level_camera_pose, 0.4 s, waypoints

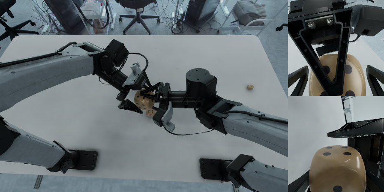R -3 400 162, -94 32 15, -27 -93 26, 60. L -6 397 160, 78 45 -43, -42 -13 -90, 98. Camera 551, -3 92 40, 100 3 0
R499600291406532515473407526060 L498599290578545457458487410098

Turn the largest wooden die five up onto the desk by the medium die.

R499600291406532515473407526020 L498599289578544456458486410098
